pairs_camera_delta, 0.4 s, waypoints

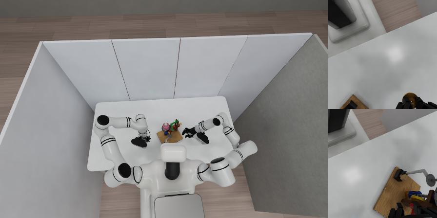R 152 186 1233, -50 38 77, -78 -58 -22, 24. L -138 229 1244, -2 48 88, -94 -30 15, 14. Camera 1356, 1 -48 -88

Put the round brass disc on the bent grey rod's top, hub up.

R: position x=+5 y=-6 z=-26 rotation rx=+23.1 ry=-7.9 rz=-13.7 grip=+1 | L: position x=+147 y=-52 z=-46 rotation rx=+0.5 ry=-0.3 rz=-1.8 grip=-14
